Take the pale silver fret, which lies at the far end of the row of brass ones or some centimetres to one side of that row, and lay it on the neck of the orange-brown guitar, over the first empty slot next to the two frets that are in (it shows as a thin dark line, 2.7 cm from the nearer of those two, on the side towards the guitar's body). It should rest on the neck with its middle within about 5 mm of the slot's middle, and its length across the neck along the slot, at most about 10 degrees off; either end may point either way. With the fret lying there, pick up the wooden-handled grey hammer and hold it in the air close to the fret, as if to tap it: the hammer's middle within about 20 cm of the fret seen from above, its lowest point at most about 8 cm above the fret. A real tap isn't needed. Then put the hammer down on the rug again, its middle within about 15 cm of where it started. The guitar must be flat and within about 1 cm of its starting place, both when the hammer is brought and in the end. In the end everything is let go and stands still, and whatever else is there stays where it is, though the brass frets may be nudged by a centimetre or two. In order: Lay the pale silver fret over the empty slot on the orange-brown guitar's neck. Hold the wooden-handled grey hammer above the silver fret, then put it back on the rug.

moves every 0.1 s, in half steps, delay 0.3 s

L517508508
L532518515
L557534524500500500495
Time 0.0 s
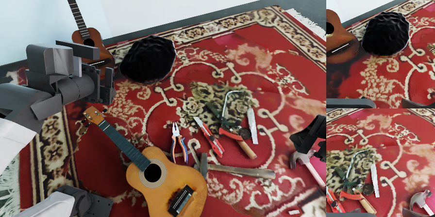C563 R601607279518567572597502474074 L453607320520565573596501474074

L569558531496496502495
L586582539492494504494
L597600542489492504500
L601608543491490505492
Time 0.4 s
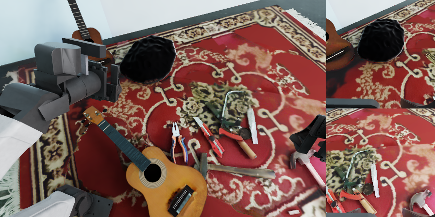C563 R601607279518567572597502474074 L464607325524560577595500470067

L600606544491490505500
L598598546494488505493
L601588553498490503500
L603580557500490503494
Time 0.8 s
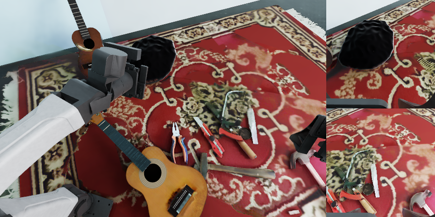C563 R601607279518567572597502474074 L481619332525561576595499469056

L601582559500490503500
L595592564499492504494
L588602566499492504500
L567604567499492504500
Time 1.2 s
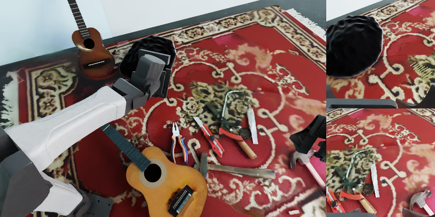C563 R601607279518567572597502474074 L500630341524560576596499471050

L549602564498494506500
L527592554498494506500
L514580547498496506500
L503566532496496505500
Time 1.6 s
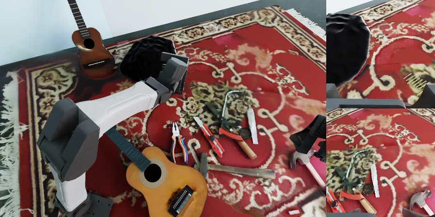C563 R601607279518567572597502474074 L514644353523559577596499472046

L499554524496498505500
L493544515496498505500
L491538511496498505500
L491536505496498505500
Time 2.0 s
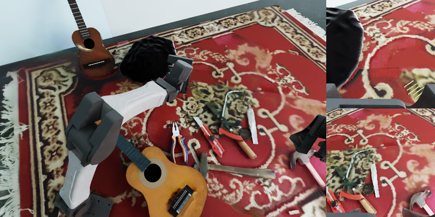C563 R601607279518567572597502474074 L518651358522559578596499473046

L492538504495498506500
L490540503495498506500
L489540501495498506500
L487538500495498506500
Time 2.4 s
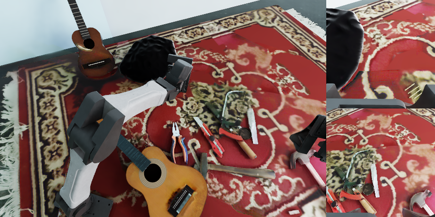C563 R601607279518567572597502474074 L518651359523558578596499473046

L490524500496498505500
L493512499
L496504499
hold
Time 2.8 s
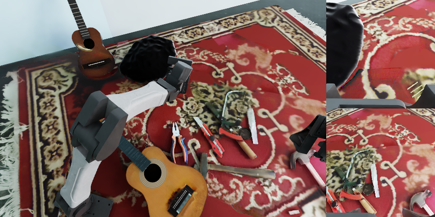C563 R601607279518567572597502474074 L517655360521560577596500474046

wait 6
L506512512500498500500
L513520523500496500500
L514518524
L513512525501494498500
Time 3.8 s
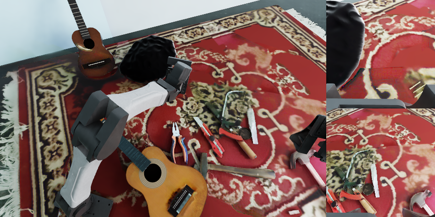C563 R601607279518567572597502474074 L517655360520560577597501474046

L515500527502492497500
L518494529505492494500
L516494525505494494500
L511496519502494494500
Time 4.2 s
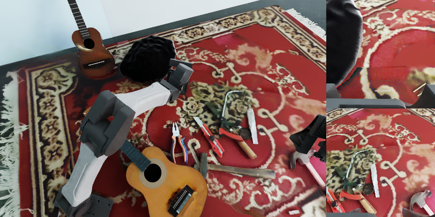C563 R601607279518567572597502474074 L519661363517561577597503476046

L510500513501496496500
L507502511
L507504508
L507508508500498497500
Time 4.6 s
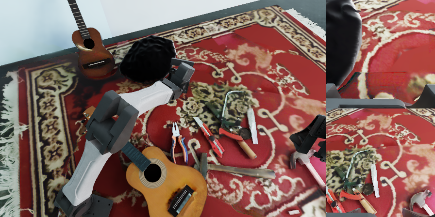C563 R601607279518567572597502474074 L520662365516561578597503477046

L507508508
L505508506
L505508504
L504508505
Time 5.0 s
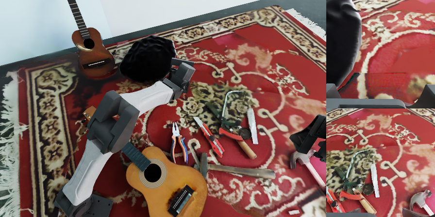C563 R601607279518567572597502474074 L520662366516560578597502478046

L505508504
L505508504
L503508502
L502508501
L500506500
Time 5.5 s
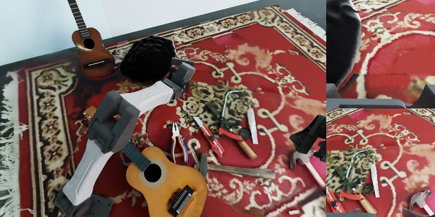C563 R601607279518567572597502474074 L520662366516560578598502478046

L498506499
L498506499
L498504499
L498502499
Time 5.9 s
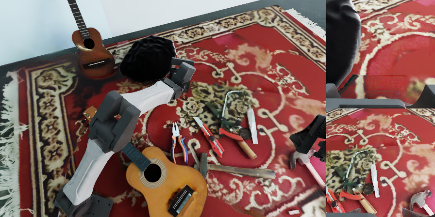C563 R601607279518567572597502474074 L521662367516560578598501479046

L500502497499500502495
L498500499499500502495
L497502498499500502495
L497500498499500502495
L498500496499500502495
L498502496499500502495
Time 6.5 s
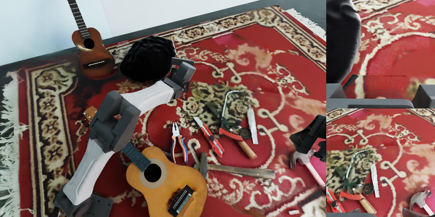C563 R601607279518567572597502474074 L521662367516560578598501479040

L500502497500502500495
L500502497500502500495
L500502497499502502495
L500502497499502502495
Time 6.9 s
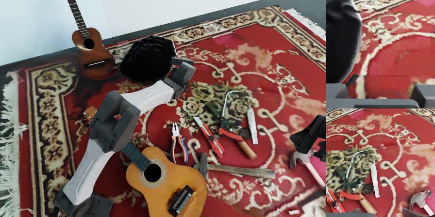C563 R601607279518567572597502474074 L521662367516560578598501480027

L500500497500502500495
L500502497500502500495
L500502497500502500495
L500502497499502502508
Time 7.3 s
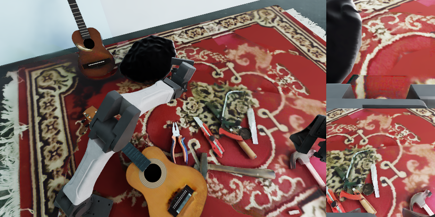C563 R601607279518567572597502474074 L521662367516560578598501480026

L500502497
hold
hold
hold
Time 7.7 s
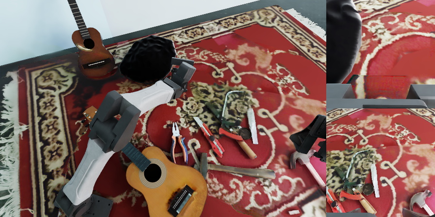C563 R601607279518567572597502474074 L521662367516560578598501479027

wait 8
L499494502503500500500
L500488503
L501474506507500498500
L501460508508498496500
L503442510509498495500
L504424511513498493500
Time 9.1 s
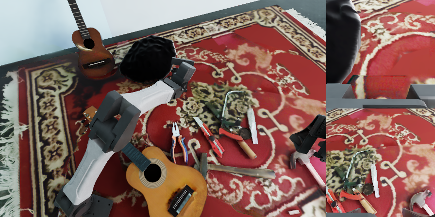C563 R601607279518567572597502474074 L521662367516560579598502478027

L505406514516498489500
L506388515517498488500
L509370517519498485500
L512354520525496481500
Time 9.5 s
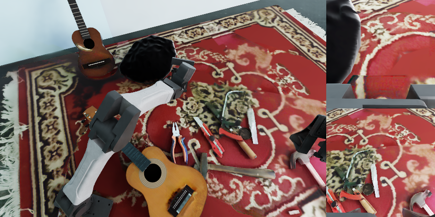C563 R601607279518567572597502474074 L520662366516560578597503478027

L504348511521492483500
L494352501515488487500
L484360488510482490500
L481362485511476489500
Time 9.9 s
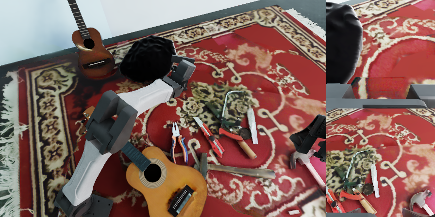C563 R601607279518567572597502474074 L520654366517559579597502478027

L480358487513472487500
L481354485517470485500
L482356484519470482500
L485358481522470482500
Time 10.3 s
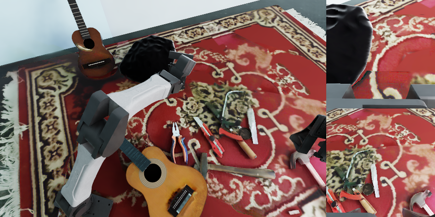C563 R601607279518567572597502474074 L513650360508565575598507484027

L480370474521470483500
L472388468518470486500
L462406458517468488500
L454414452517466488500
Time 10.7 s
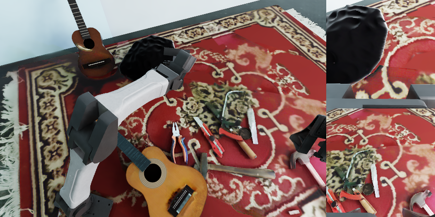C563 R601607279518567572597502474074 L507639355498565576600507497027

L446414443520464488500
L443410440522462484500
L432412432524458486500
L425414427524454486500
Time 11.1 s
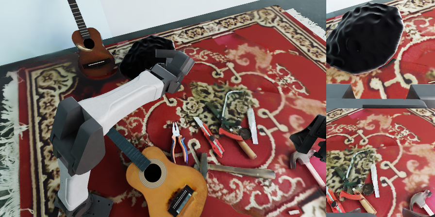C563 R601607279518567572597502474074 L499637346487567574599510508027

L417418421527450485500
L416422419528448484500
L414426418531446483500
L416430422532446482500
